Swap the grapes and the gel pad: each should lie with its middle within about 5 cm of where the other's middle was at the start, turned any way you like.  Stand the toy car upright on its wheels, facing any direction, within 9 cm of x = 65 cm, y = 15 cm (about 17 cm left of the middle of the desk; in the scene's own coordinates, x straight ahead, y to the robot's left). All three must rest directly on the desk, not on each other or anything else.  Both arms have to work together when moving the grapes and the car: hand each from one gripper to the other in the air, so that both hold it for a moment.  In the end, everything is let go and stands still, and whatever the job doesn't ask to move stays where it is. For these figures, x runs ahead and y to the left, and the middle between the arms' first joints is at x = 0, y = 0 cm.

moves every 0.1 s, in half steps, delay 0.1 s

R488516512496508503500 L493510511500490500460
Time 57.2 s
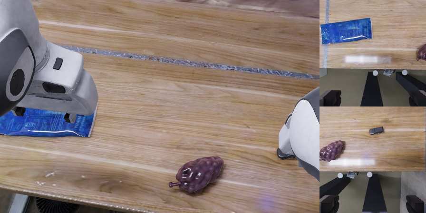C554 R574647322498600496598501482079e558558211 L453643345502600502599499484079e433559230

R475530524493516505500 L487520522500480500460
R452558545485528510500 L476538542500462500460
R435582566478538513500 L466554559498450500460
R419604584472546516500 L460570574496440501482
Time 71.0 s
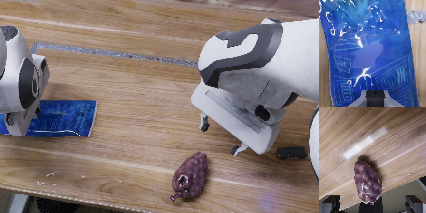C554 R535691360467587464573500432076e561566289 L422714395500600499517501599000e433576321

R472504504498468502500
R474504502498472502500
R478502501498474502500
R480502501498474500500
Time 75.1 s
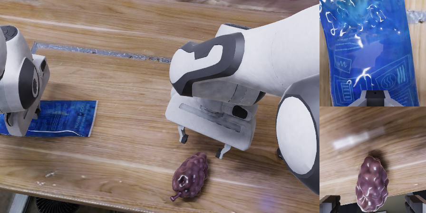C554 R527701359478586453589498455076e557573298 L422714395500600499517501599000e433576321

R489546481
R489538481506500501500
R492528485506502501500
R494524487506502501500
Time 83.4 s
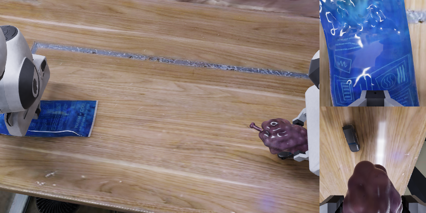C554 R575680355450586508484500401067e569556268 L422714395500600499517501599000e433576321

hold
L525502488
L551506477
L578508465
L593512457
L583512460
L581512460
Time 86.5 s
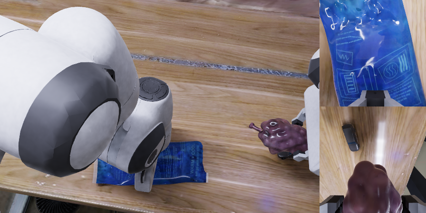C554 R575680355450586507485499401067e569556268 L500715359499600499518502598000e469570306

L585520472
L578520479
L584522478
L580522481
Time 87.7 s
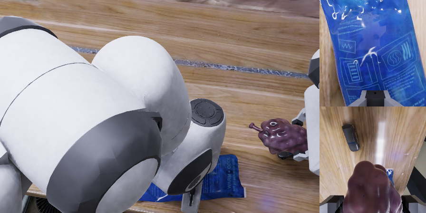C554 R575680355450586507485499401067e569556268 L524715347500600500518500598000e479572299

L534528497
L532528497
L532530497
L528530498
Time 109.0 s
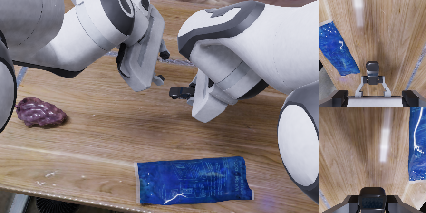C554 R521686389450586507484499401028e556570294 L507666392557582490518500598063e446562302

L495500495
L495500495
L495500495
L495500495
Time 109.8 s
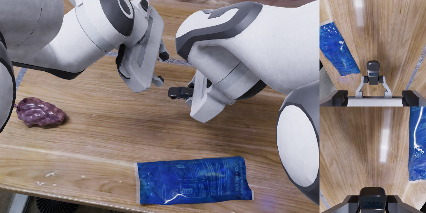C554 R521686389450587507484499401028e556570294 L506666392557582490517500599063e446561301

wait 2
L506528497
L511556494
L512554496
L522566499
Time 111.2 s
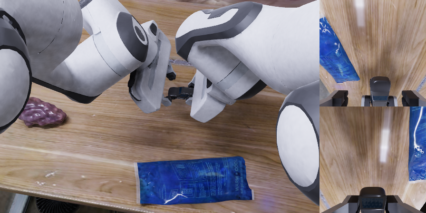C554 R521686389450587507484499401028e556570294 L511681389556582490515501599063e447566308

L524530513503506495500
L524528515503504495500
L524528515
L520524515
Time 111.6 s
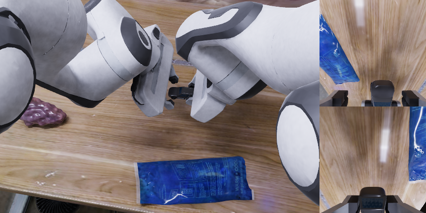C554 R521686389451587507484499401028e556570294 L512683388556582491516501599063e448567310

L518518516
L516514516
L514512516
L514512514
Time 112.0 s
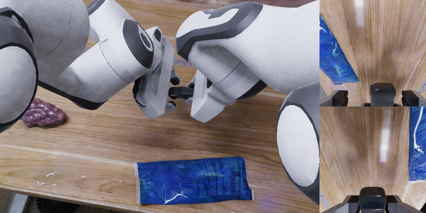C554 R521686389451587507484499401028e556570294 L513684388556582491516501599063e448567310

L514514514
L512514512
L510512511
L510510511
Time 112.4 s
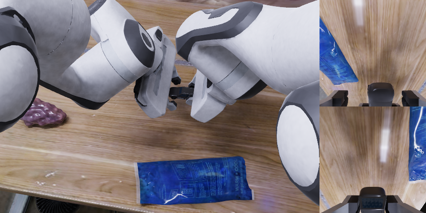C554 R521686389451587507484499401028e556570294 L514684389557582491516500599063e448568311

L508508511
L507508509
L505506507
L503506506
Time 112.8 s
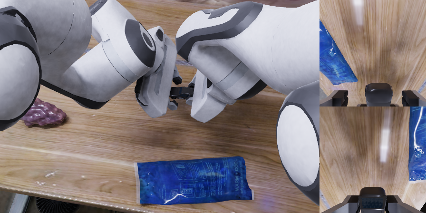C554 R521686389451587507484499401028e556570294 L514685389557582491517500599063e449568312

L503506506
L503506506
L503506506
L503506506
L503506506
L501504504
L501502504
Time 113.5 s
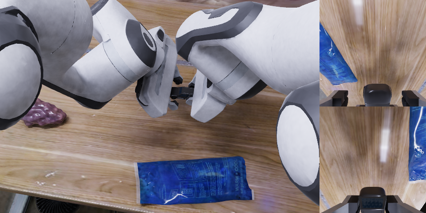C554 R521686389451587507484499401028e556570294 L515685389557582490517499598063e449569312

hold
hold
hold
hold
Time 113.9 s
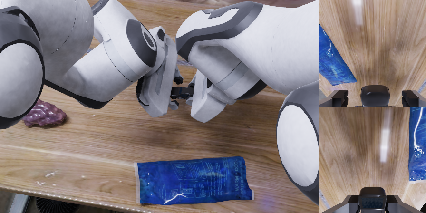C554 R521686389451587507484499401028e556570294 L515686390557582490517499598063e449569313

L498500498500500500460
L498500498500500500460
L498500498500500500460
L498498498500500500472
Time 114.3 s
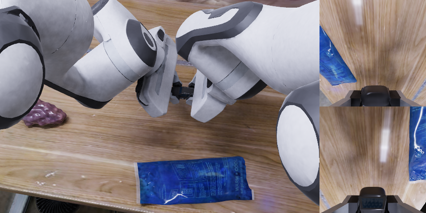C554 R521686389451587507484499401028e556570294 L515686390557582491517499598029e449569313

L498498498500500500472
L498498498500500500472
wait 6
R500500500500500500536
R500500500500500500536
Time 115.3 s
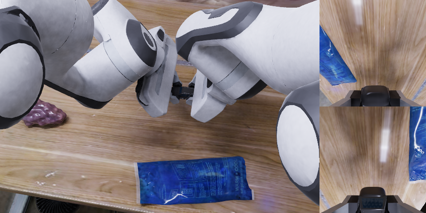C554 R521686389451587507484499401029e556570294 L515686390557581491517499598029e449569313

R500500500500500500534
R500500500500500500513
hold
hold
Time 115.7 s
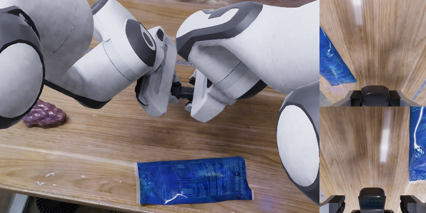C554 R521686389451587507484499401065e556570294 L515686390557582491517499599029e449569313

hold
R512480496
R523458495
R541428492 L486510512
R555402488 L470522531
R569392474 L440542559
R579396456 L419560586
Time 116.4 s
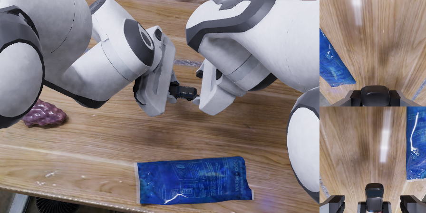C554 R526679390450587507485500401065e558567290 L512686392557582492517499599029e448570314

R589416429 L404578609
R596434408 L400590621498504498490
R585452405 L406592620497506496490
R572462411 L414592617497506496490
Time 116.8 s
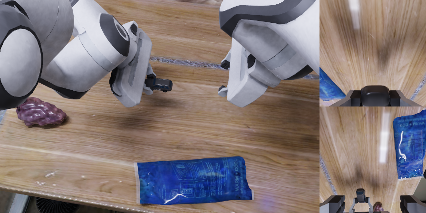C554 R539667385450586507483499401065e561561280 L497694404556582493515498599029e445576321

R543474433 L441588593495506497490
R520484453 L460586572496504499490
R504492469 L484582547
R499496478 L498578529
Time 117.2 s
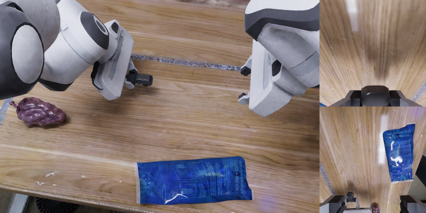C554 R547663377450587507483498402065e563557272 L486705416557582492516498599029e441587330

R500498484 L503566518
R499496490 L502554516
R499496492 L502544516
R499496492 L500538516
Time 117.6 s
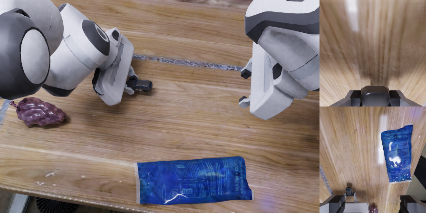C554 R547663376450587507483498401065e563557271 L486712417558581491516499599029e440593334

R499496492 L500532514
R499496492 L500526514
R499496494 L500522512
R499496494 L500520512
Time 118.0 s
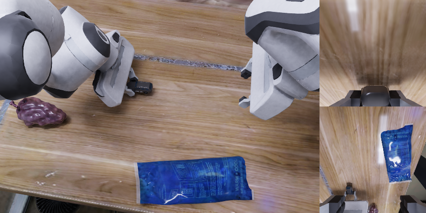C554 R547663376450587507483498401065e563557271 L487714417558581491516500599029e440595335

R499496494 L500520512
R499496494 L499520510
R499498494 L499520510
R499498496 L499520510
L499520510
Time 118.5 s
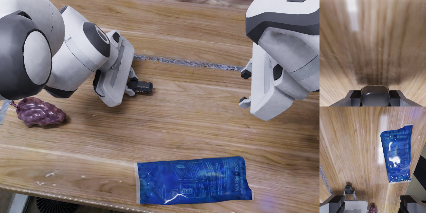C554 R547663375451587507484499401065e563557270 L487714417559581491516499599029e440595335

L499520510
L499518510
L499514508
L499508506
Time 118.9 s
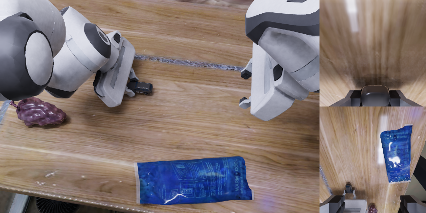C554 R547663375451587507484499401065e563556270 L487716418558581490518499598029e440596336

L499502504
hold
L500496500
L500496498
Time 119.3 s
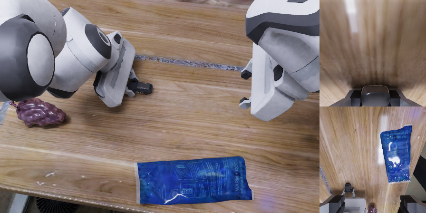C554 R547663375451587507484499401065e563556270 L487717419557581490518499598029e441598337

L499496496
L499496496
L499496496
L499496496
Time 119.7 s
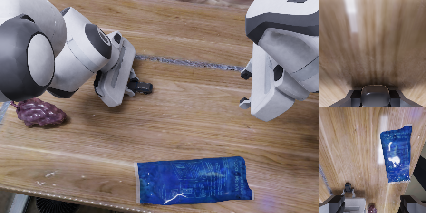C554 R547663375451587507484499401065e563556270 L487717419557581490518499598029e441598337

L499496496
L499496496
L499496496
L497496496
L497494496
L497494496
L497494496500500500536
L497494496500500500536
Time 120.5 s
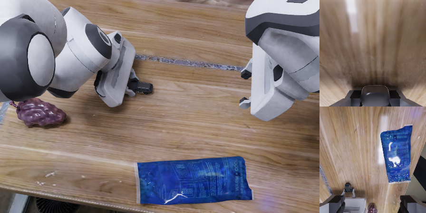C554 R547663375451587507484499401065e563556270 L487717419557581490517499598029e441598337

L497494496500500500535
L497494496500500500514
L497494496
L497494496
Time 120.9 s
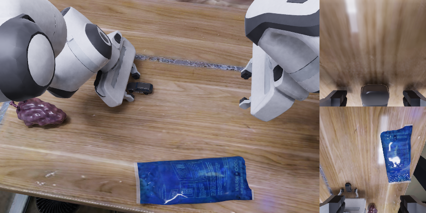C554 R547663375451587507484499401065e563556270 L487717419557581490517499598065e441598337

L497496496
L497498496
L499498496
L486480498
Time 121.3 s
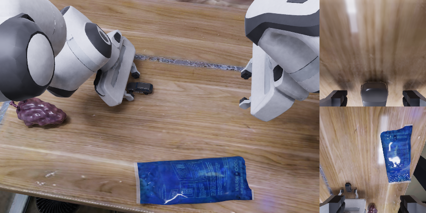C554 R547663375451587507484499401065e563556270 L487716419557581491517499598065e441597336

L472462500
L456440502
L445426500
L437412499
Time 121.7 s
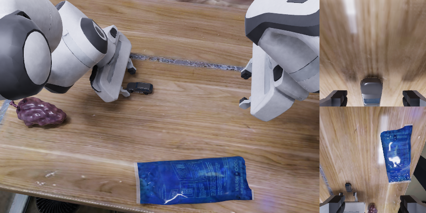C554 R547663375451587507484499401065e563556270 L483712421557582492517498599065e440594335

L433404497
L452428493
L474458490
L494486485
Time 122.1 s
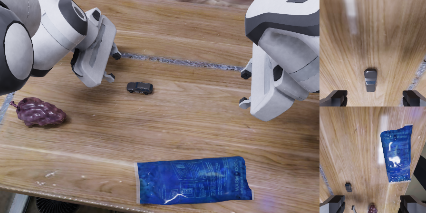C554 R547663375451587507484499401065e563556270 L474699423557582493516498599065e437587331

L504502485495504497500
L504506487495504497500
L505504491
L505502495
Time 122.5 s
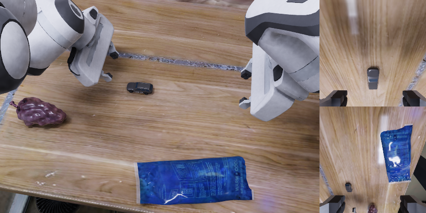C554 R547663375451587507484499401065e563556270 L473698422557582492516498599065e436586330

L505500495
L504500497
hold
hold
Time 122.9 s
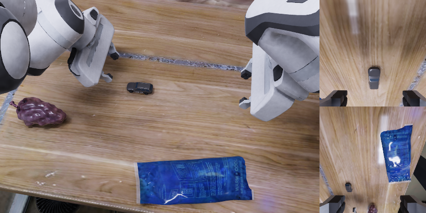C554 R547663375451587507484499401065e563556270 L473698421557582491517499599065e436586330

hold
hold
hold
hold
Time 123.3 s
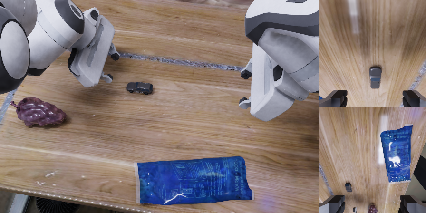C554 R547663375451587507484499401065e563556270 L474698420557581490517500599065e436586330

L501500504
L499500504
L499502504
L501502504
L500504502
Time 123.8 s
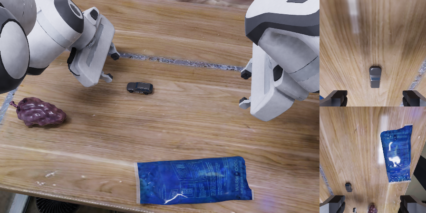C554 R547663375451587507484499401065e563556270 L474698421557581490518499598065e436586330

L502504502
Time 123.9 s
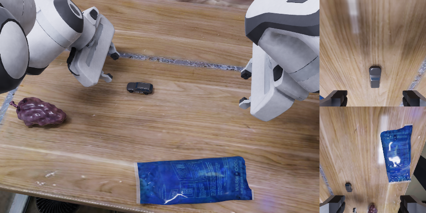C554 R547663375451587507484499401065e563556270 L473698421557581490518499598065e436586330

done
